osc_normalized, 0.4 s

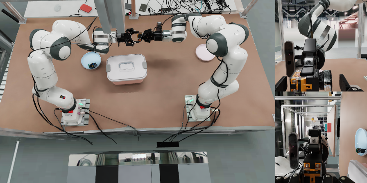R 477 -43 301, 2 100 0, -1 0 -100, 29. L 468 -40 302, -2 -100 0, -100 2 0, 89. Camera -319 6 1259, 33 -1 -94, -4 -100 0

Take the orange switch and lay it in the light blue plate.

[0.002, -0.002, 0.001, 0.000, 0.000, 0.000, 1.00, -0.002, -0.002, -0.001, 0.004, 0.002, 0.000, -0.10]
